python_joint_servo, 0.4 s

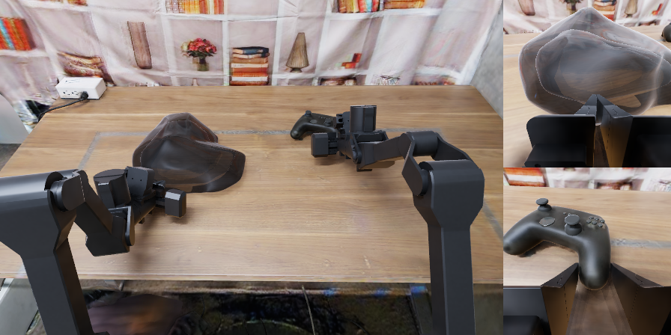R joints 3 137 88 16 -1 -1, 619 -221 25, 84 5 -54, 7 -100 0, 34. L joints 8 119 38 58 21 10, 458 252 25, 89 -24 -38, -26 -97 -1, 0. Camera -85 19 638, 70 1 -72, 0 -100 -1
right.servo_j([0.050, 2.385, 1.530, 0.285, -0.019, -0.017])
right.gripper.move(0.034)
left.servo_j([0.145, 2.079, 0.658, 1.004, 0.367, 0.170])
left.gripper.move(0.000)

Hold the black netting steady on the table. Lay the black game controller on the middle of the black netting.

right.servo_j([0.053, 2.336, 1.540, 0.225, -0.016, -0.015])
right.gripper.move(0.000)
left.servo_j([0.147, 2.079, 0.656, 0.984, 0.371, 0.172])
